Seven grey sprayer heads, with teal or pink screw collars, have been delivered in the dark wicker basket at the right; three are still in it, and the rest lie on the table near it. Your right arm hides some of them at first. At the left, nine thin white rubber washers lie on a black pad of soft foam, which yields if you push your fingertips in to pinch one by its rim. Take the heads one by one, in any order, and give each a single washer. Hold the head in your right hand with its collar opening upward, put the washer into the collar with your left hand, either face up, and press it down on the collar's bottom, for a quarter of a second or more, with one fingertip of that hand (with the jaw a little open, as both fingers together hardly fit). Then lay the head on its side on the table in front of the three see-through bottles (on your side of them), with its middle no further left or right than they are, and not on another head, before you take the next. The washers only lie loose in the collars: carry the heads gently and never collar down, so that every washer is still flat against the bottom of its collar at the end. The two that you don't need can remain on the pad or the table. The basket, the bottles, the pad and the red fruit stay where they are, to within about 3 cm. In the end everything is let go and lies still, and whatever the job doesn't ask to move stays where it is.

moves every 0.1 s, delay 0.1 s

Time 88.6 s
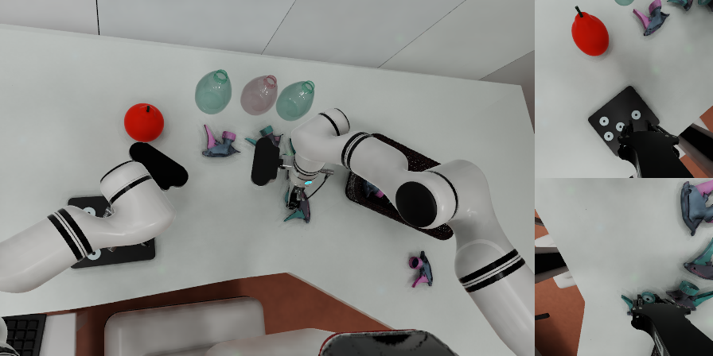C565 R593715302524597490515506599031e591597277 L504708276500600500587500450033e463618244

hold
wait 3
R500500500500500500514
R500500500500500500510
R500500500500500500508
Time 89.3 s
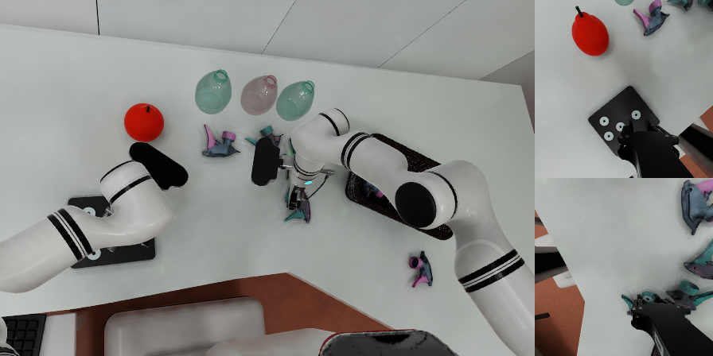C565 R593715302524597490515506599036e591597277 L504708276500600500587500450033e463618244

hold
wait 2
R499493500
R497487501
R498472505500497501500
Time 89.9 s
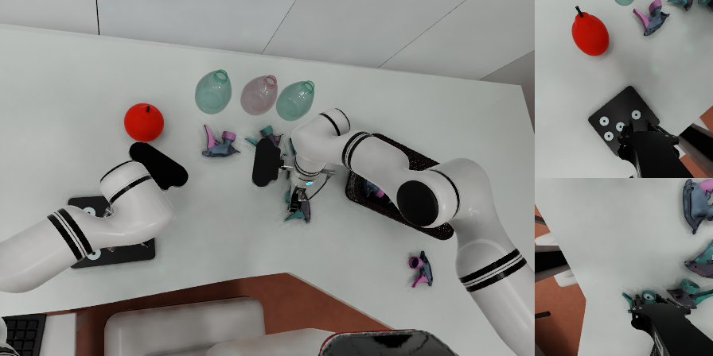C565 R593714302525596490515507599040e591594277 L504708276500600500587500450033e463618244

R502460505500494502500
R518450510500487503500
R531446512499480505500e535435509
R544451512498475506500e551442506
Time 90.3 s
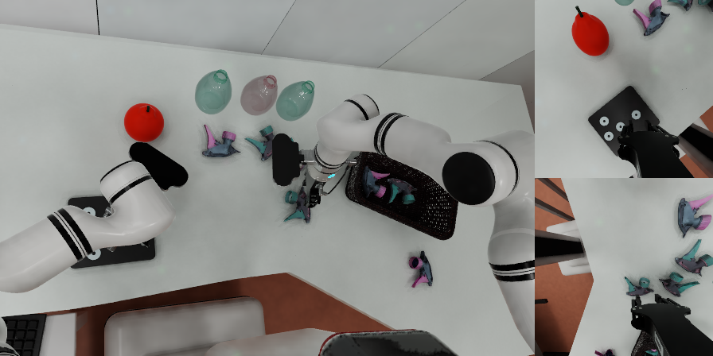C565 R601695302523597491493511599040e598574280 L504708276500600500587500450033e463618244

R552457513498472507500
R559470511499469506500
R563480511499467506500
R565488509498466506500
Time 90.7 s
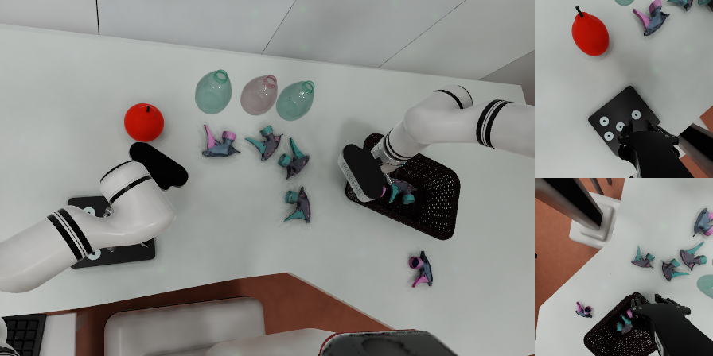C565 R624682306517598497443512582040e622558279 L504708276500600500587500450033e463618244

R568493509499466506500
R570498507500467504500
R572499507501467503500
R569509506501467503500
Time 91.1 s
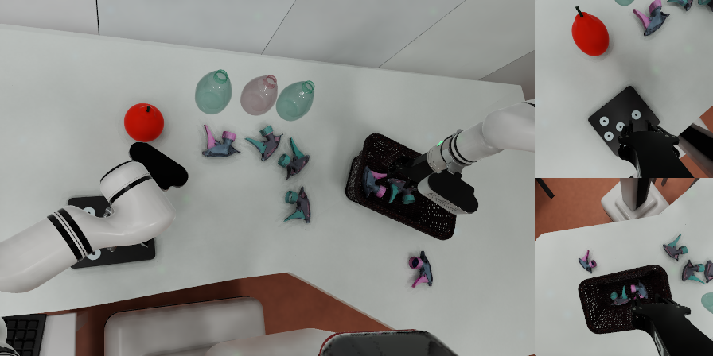C565 R648681310511599503410508543040e644559273 L504708276500600500587500450033e463618244

R569519503500469502500
R551532498499478501500
R534541495500486501500
R512534495499491502500
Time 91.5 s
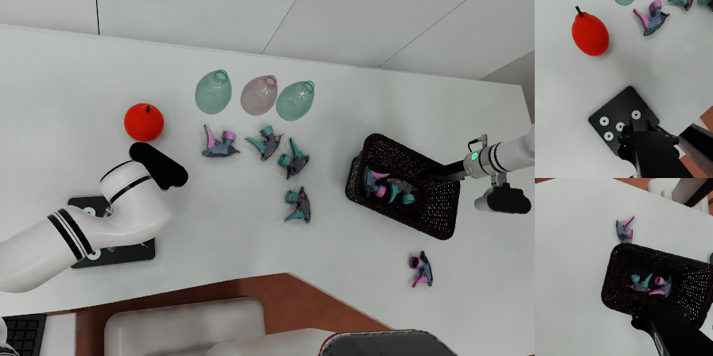C565 R672692313505599509400506496040e659572267 L504708276500600500587500450033e463618244

R507522497500497501500
R499510501
R500503500
R499500502
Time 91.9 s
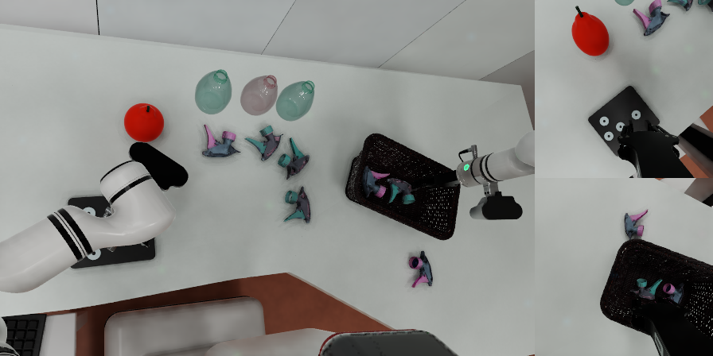C565 R675697312505600508400505493040e661579266 L504708276500600500587500450033e463618244

R499500502
R499499502
R499499502
R499499502
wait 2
R500504497 L500504501
R501509494501500501500 L501507503
R502518486502500503500 L504512505500499500500
R503524482503501505500 L506515507
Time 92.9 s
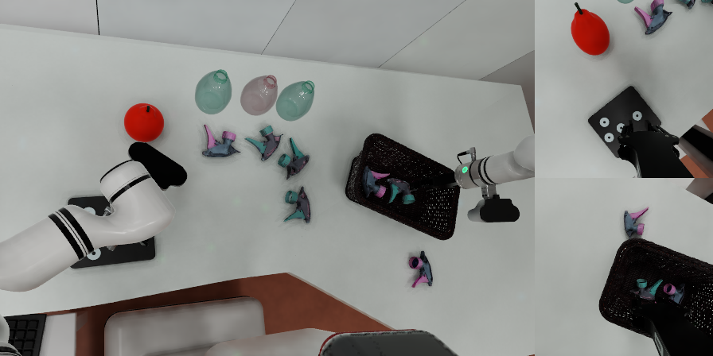C565 R674700312503599511400504493040e662580265 L503710277500600499587500451033e463619244

R504523484501501503500 L504514505
R503521490500501501500 L503512503
R499519499 L502510501
R499519499 L502509500
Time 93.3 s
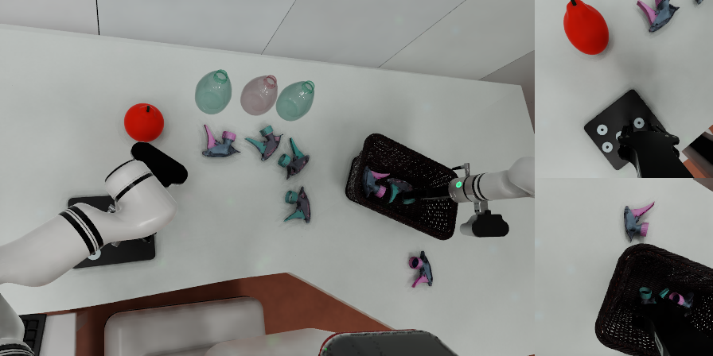C565 R676709308500599514400501494040e664587262 L505716278500600500587500451033e466621245

R497516499 L501506500
R497514498 L501503499
R498508498500500501460 L501501499500500500489
R498504497500500501460 L500501499500500500489
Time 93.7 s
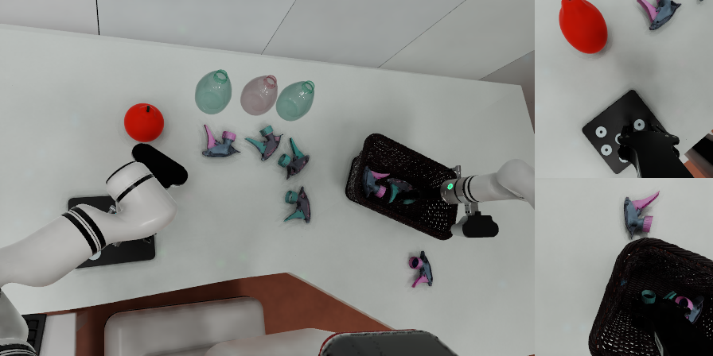C565 R675714308499599514400500494031e663592262 L505717279500600500587500451029e467621244

R500502498499500500469 L500501499500500500493
R500502498499500500469
R499502498499500500469
R499501498
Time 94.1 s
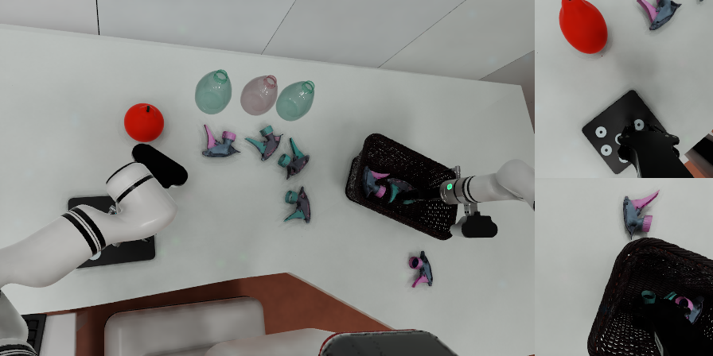C565 R675714308499599514400500494031e663593262 L505717279500600500587500451025e467621244

R499495497 L500494499500500500507
R500489496 L500488500
R502480497 L500478502
R503474498 L500469503
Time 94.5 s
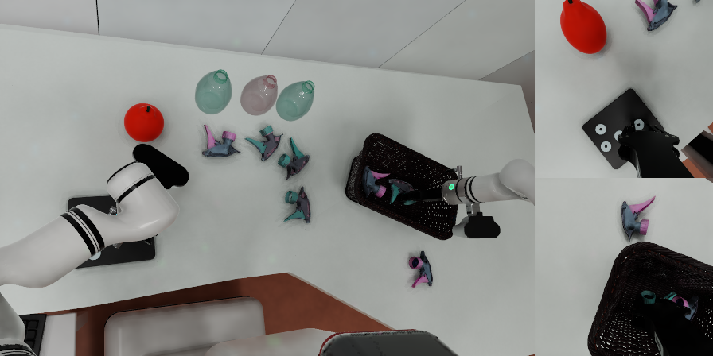C565 R675710307499599513400499494031e664587261 L505713278500600499587500451025e466620245

R503464500 L499472503
R503456501 L498478503
R503452501 L499488503
R503451500 L500495503
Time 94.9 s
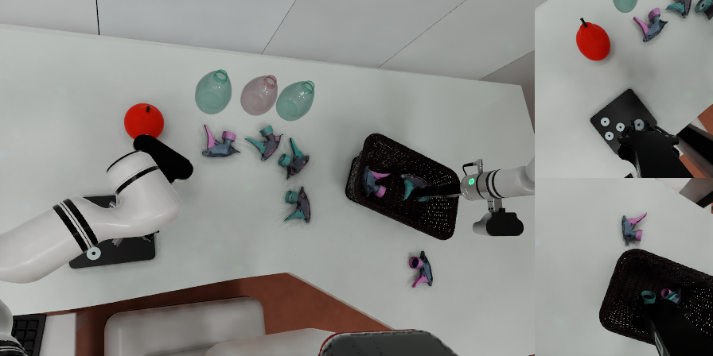C565 R674693307498599513400499494031e666574259 L505704278500600499587500451025e464617246

R503464500 L500498502
R503478501 L500498502
R501491498 L500499502
R501497498 L500499502
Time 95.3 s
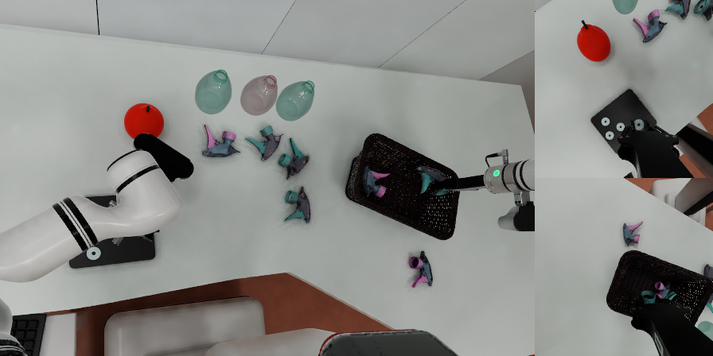C565 R675683308499599514400500494031e666566257 L505704278500600499587500451025e464617247

R500500497 L500499502
R500501498
R499501498
R499501498
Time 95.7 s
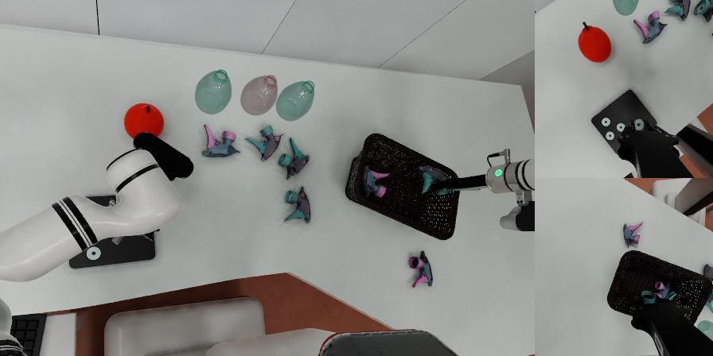C565 R675683307499599513400500494031e666565257 L505703278500600500587500451025e464616247

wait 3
R494500499500505501490 L501498500
R489499499501510502490 L503496501
R475497501502520505490 L506490502500502500500
R464496500503530508490 L510486503500504500500
R449495501504536512490 L514480505500504500500
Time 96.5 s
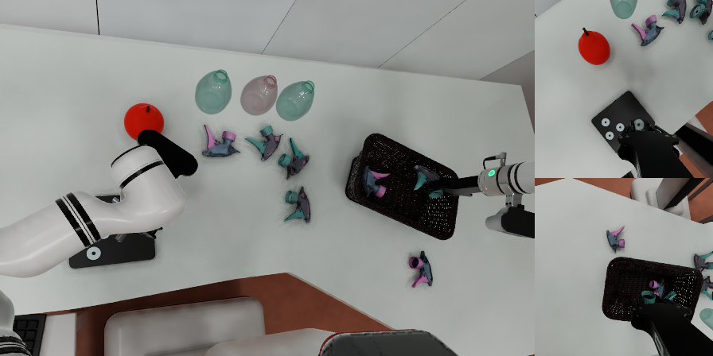C565 R665683305496599515404492526031e664561257 L507700279500600500586500449025e465615250

R443494502504540514490 L517476506500504500500
R437495503504539517490 L522472508500506500500
R435495503504538519490 L525470509500506500500
R435496501503536522490 L528470510500506499500
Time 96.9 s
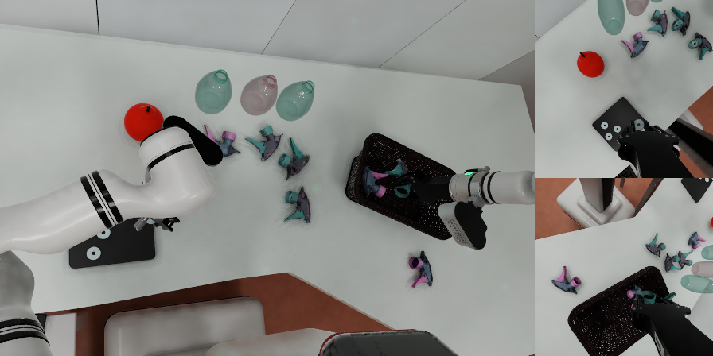C565 R640682304484596525442471576031e661557259 L515688283499600500582500443025e471610257

R433497501503533523490 L529471510500506500500
R436501497501533525490 L531473511500505500500
R434502495500530527490 L533474511500505500500
R438505493499528528490 L534477511500505500500
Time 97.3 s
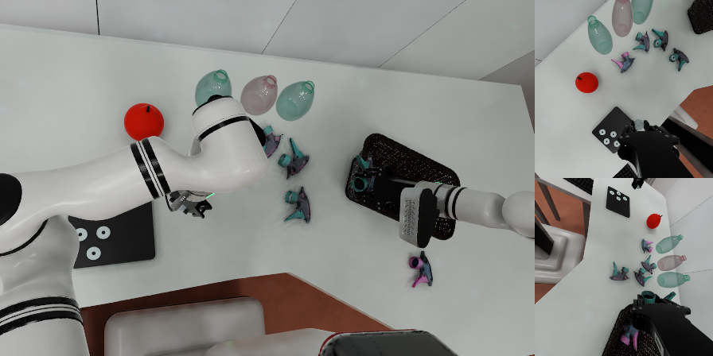C565 R610680305464584540498456590031e663565259 L527677288499600500578500438025e482603265

R438506491498525530490 L536480512500505500500
R438507490498522531490 L537484512500504500500
R437508490498519532490e503581483 L538486512500503500500
R435508490498516533490e494585472 L535491511
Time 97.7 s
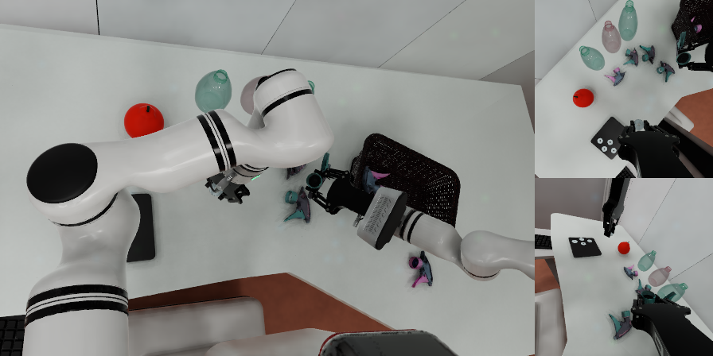C565 R584681303445564554546469583031e668592252 L542670294499600500575500434025e496597270

R433505493500512532490 L532494510500502500500
R442506492498510529490 L525497507
R449506491499507525490 L521499505
R465504495500504517490 L514500503
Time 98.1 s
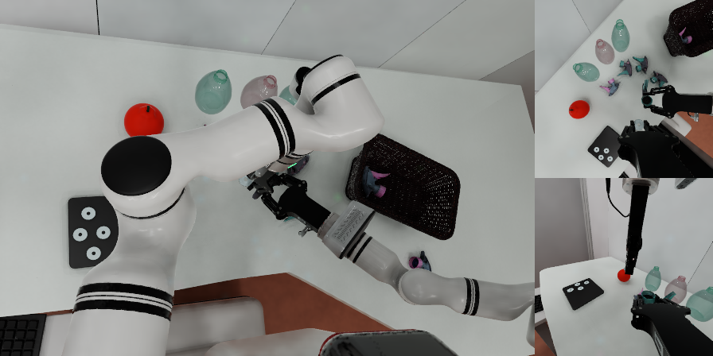C565 R560682302432537563566494575031e662621239 L552668298499600500574500433025e507592271

R478503495501501510490 L509500501
R491500500501501504490 L504501500
R497499501 L502501499
R501499502
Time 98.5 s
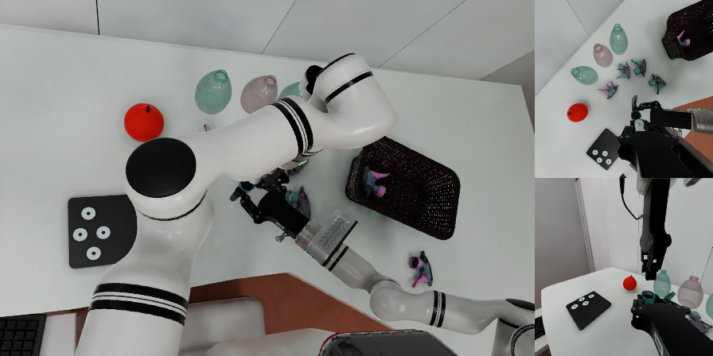C565 R554683300430531564567499574031e656629233 L554668298500600500574500433025e511591271

hold
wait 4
L501509501
L502517502
L500521502500500500500
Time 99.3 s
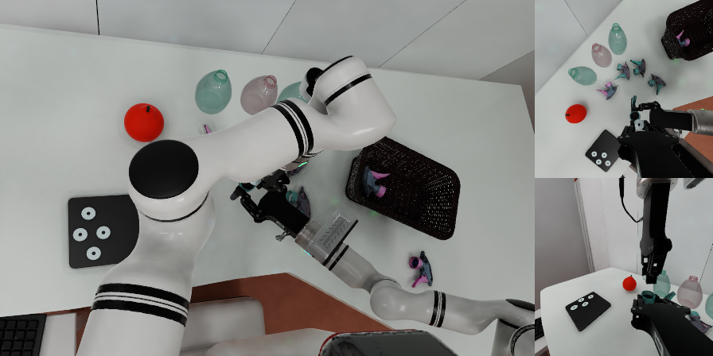C565 R554683301430531564568500574031e656629233 L555671298500600500574500433025e511592270

L500520502
L499517501
L499514500
L499508501
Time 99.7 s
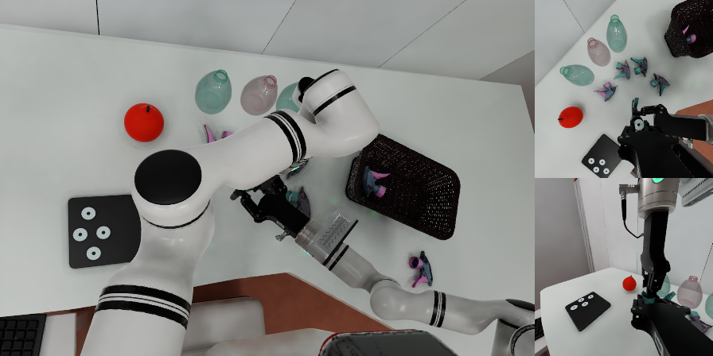C565 R554683301430531564568500574031e656629233 L556677299500600500574500433025e512595270

L499503501
hold
hold
hold
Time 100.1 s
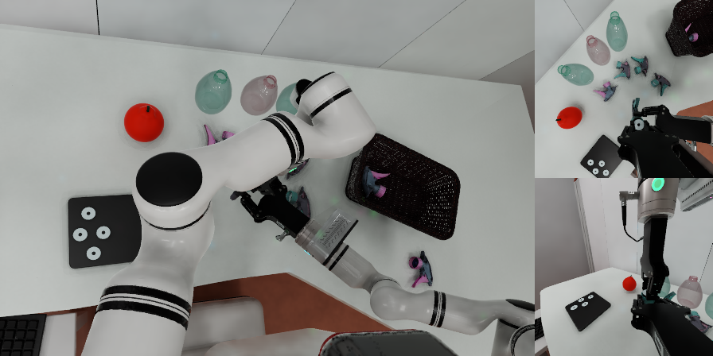C565 R554683301430531564568500574031e656629233 L556679299500600499574500433025e512596269

hold
L500500500499500500514
L500500500499500500508
hold
hold
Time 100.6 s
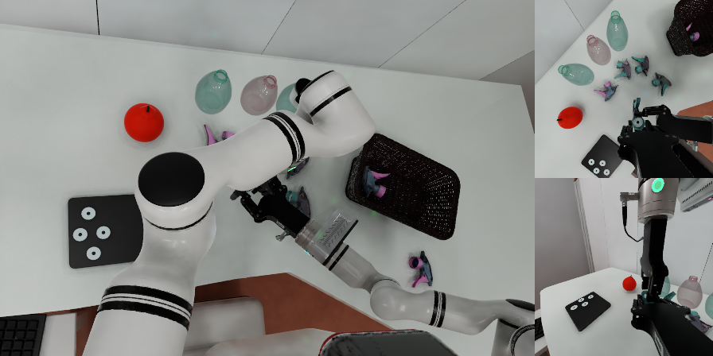C565 R554683301430531564568500574031e656629233 L555679299500600499574500433034e513596269

hold
hold
hold
hold
hold
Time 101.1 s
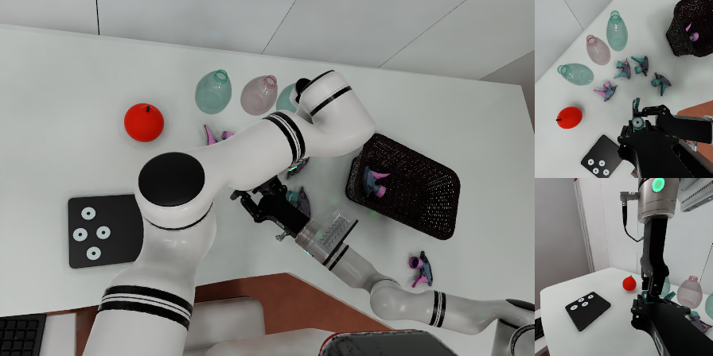C565 R554683301430531564568500574031e656629233 L555679299500600499574499433033e513596269

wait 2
L497498503
L494497506
L490497510
L489498511
L493500507
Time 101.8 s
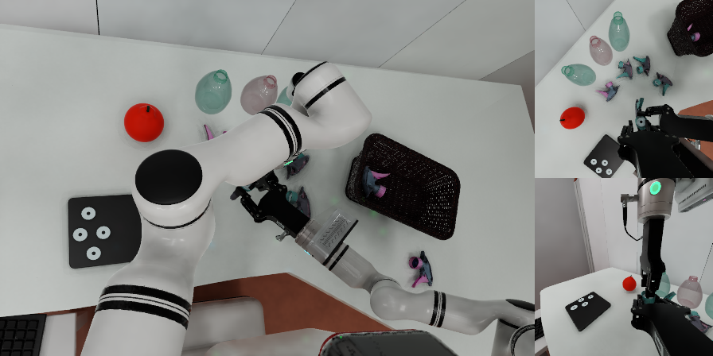C565 R554683301430531564568500574031e656629233 L553678302500600499573499432033e512595270

L497502502
L499506501
L499511501
L498510500
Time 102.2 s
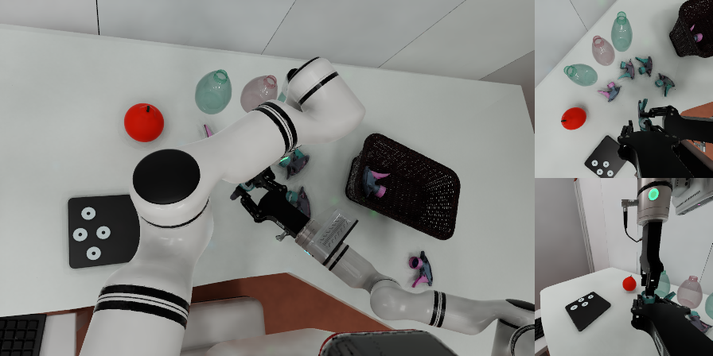C565 R554683301430531564568500574031e656629233 L552680302501600499574499433033e512595270

L498508500
L498504501
L497502500
L497502500
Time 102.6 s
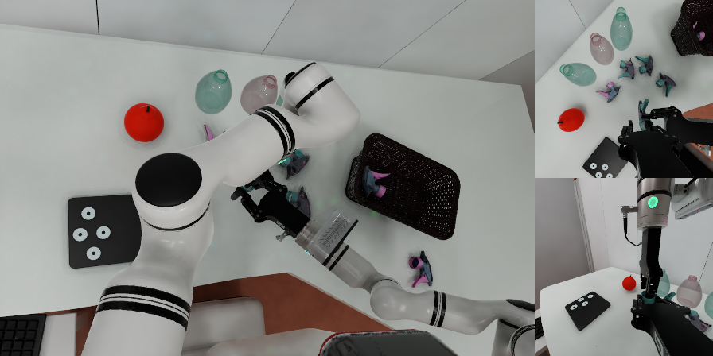C565 R554683301430531564568500574031e656629233 L553682302501600499574499433033e512596269

L497502501
L497501501
L497501501
L497501501
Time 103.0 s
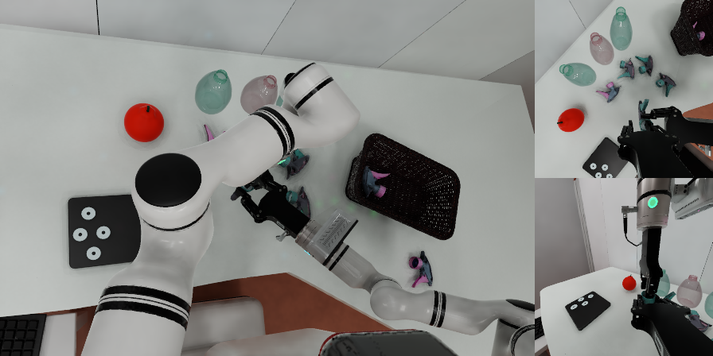C565 R554683301430532564568500574031e656629233 L553682302501600499574498433033e512596269

L497501501
L497501501
L497501501
L497493501
L497485501
R500502500500500497490 L487477499
R500505499499499493490 L478472497
R498505499496499489490 L454481490500498500500
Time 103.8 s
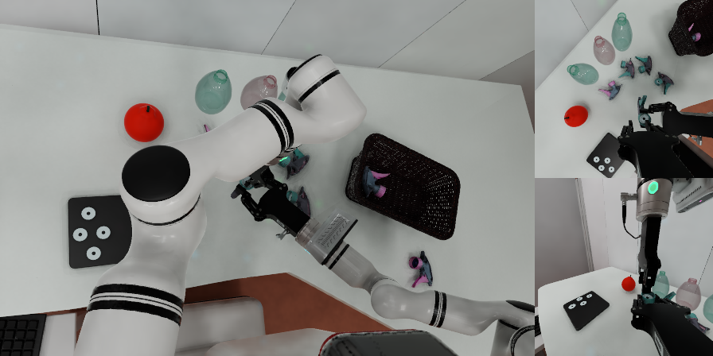C565 R554682301431534564567494574031e656628235 L548674301500600499574499432033e505595270

R499507497495499491490 L466493492
R499509497494497487490 L457499489500496501500
R500511499496494477490 L448510479501494500500
R498508503495493474490 L433525472500490501500
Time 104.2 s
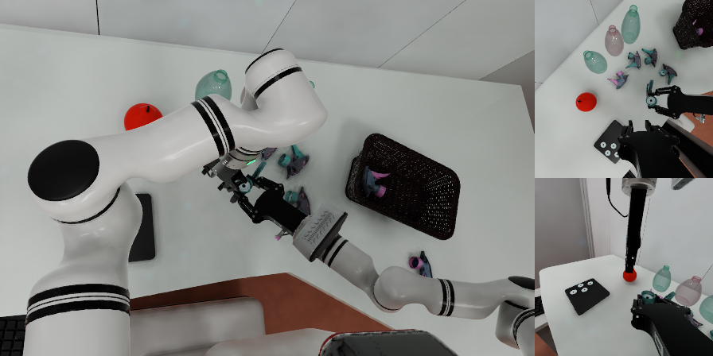C565 R553686300439553559561484578031e652621250 L530673295501600500577499436033e486599267

R497508502495491474490 L436534469499490501500
R497507502496489474490 L439536470500491501500
R501505507498487475490e307344564 L443542471500492500500e455528452
R499497513501489481490e309366523 L467527483500495500500e476518469
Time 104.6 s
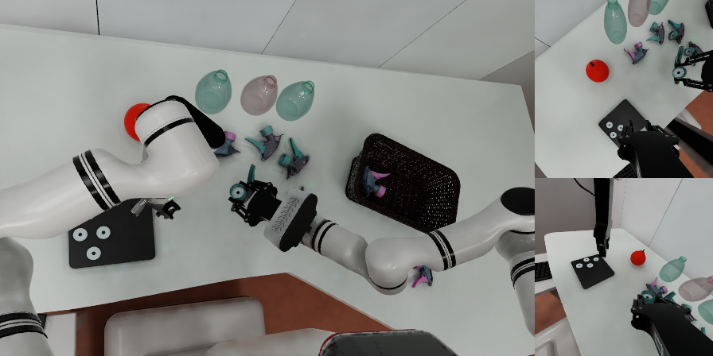C565 R552691296450573546547478586031e633603274 L509686284500600500583500445033e467608255

R505495526503486473490e304379468 L469528483500495501500
R509493538505482467490e340401442 L468538484
R509492541505478463490e380427432 L461546479499496501500
R504493536504474464490e427457443 L477533487
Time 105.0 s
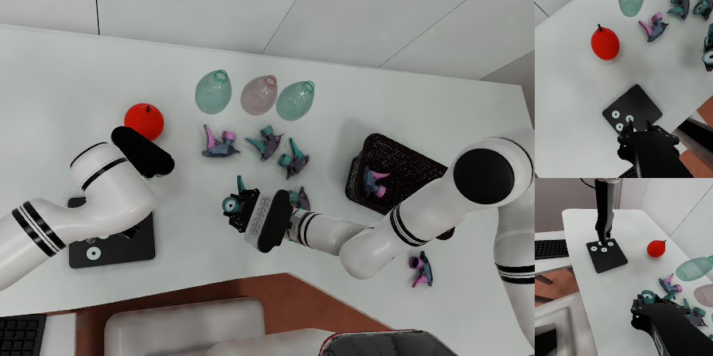C565 R552696294463587532525476594031e589573278 L495701277500600500586500449033e458615242

R496497517500472471490e470487472 L485521491
R501509501495474476490 L494509498
R501512500493473479490 L498503499
R502517500491474482490e511532517
